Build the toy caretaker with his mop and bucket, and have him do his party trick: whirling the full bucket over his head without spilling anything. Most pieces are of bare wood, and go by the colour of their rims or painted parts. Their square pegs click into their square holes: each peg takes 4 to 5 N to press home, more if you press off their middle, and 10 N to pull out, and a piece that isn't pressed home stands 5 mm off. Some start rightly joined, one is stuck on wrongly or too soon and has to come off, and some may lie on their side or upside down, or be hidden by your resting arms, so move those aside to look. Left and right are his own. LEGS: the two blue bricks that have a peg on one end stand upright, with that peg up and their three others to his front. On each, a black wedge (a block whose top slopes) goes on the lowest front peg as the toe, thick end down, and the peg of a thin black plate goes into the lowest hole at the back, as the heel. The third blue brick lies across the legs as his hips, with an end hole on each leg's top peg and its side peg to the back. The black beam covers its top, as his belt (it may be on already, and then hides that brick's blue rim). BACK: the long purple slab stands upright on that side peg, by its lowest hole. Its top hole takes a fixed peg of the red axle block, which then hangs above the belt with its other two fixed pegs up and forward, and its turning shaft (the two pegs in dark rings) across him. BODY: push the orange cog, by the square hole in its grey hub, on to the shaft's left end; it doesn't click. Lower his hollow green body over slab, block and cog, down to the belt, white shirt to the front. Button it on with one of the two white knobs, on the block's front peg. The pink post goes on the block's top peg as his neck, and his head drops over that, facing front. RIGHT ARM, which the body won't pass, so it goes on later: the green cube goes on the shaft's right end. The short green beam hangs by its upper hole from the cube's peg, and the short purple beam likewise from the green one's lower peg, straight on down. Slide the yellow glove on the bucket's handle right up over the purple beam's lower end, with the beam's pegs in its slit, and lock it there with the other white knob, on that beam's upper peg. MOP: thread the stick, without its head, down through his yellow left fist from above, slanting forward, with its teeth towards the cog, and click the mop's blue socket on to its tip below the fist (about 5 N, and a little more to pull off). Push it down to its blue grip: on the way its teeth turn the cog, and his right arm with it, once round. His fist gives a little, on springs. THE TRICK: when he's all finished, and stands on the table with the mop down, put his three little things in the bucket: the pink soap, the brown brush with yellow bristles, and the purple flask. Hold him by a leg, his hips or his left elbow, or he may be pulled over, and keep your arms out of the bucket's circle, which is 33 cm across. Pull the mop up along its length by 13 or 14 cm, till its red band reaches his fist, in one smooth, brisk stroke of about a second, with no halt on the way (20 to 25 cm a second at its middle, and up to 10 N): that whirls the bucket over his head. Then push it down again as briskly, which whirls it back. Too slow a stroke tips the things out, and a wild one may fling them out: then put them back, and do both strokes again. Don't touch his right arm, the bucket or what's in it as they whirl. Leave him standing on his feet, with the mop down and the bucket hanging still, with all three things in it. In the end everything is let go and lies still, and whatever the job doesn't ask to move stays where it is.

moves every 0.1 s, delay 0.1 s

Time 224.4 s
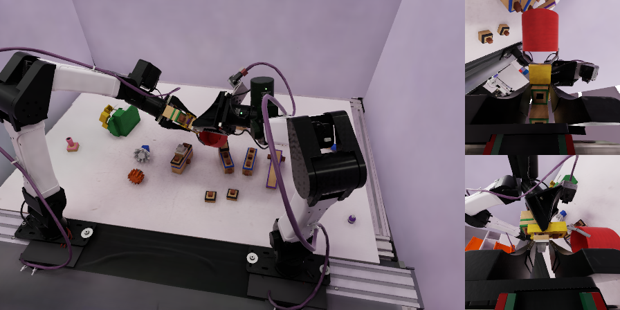C546 R474632409410516540536578551030 L473638412589538473546437563039

R498499502
R499499502
R500499502
R500499502
R500499502
R500499502
R500499502
R500499502
R500499502
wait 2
R501500505501503499490 L501497495499502499490
R502500510502505499490 L502495490498504498490
R502500510504505497490 L501495490498504498490
R503500509506505495490 L500495492499503498490
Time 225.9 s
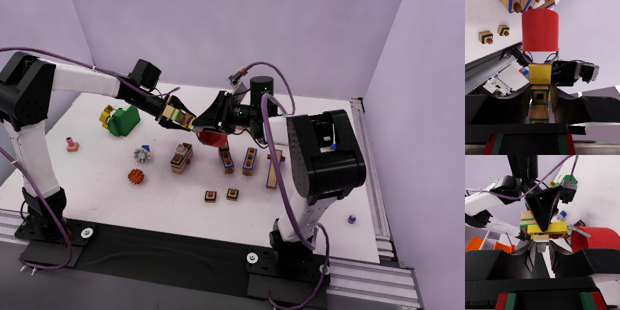C546 R474632410410516540536578551030 L473638412589538473546437563039

R503497512508506496490 L503494487498505497490
R503495514509507496490 L505493482498507497490
R503493515509507497490 L506493479497508496490
R503493515509508497490 L506493479497508497490
R503491517509508498490 L507493477497509496490
